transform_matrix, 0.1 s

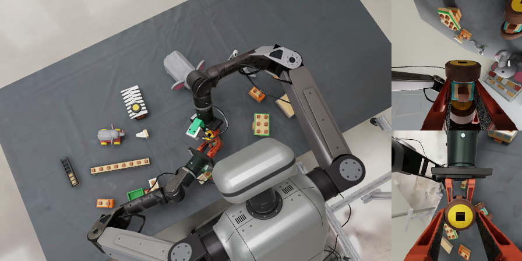R 306 -6 230, -58 13 -81, 76 44 -48, 51. L 282 -9 188, 37 -91 -18, 78 41 -48, 31. Camera 151 139 1281, 18 -10 -98, -49 -87 0
right matrix: -0.290 0.763 -0.578 0.306 0.889 0.438 0.131 -0.006 0.353 -0.476 -0.805 0.230; gripper: 0.051
left matrix: -0.507 0.777 0.374 0.282 -0.038 0.413 -0.910 -0.009 -0.861 -0.476 -0.180 0.188; gripper: 0.031

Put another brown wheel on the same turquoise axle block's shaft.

right matrix: -0.291 0.762 -0.578 0.305 0.889 0.439 0.131 -0.006 0.353 -0.476 -0.805 0.228; gripper: 0.039
left matrix: -0.508 0.777 0.373 0.282 -0.038 0.412 -0.910 -0.009 -0.861 -0.476 -0.180 0.188; gripper: 0.019
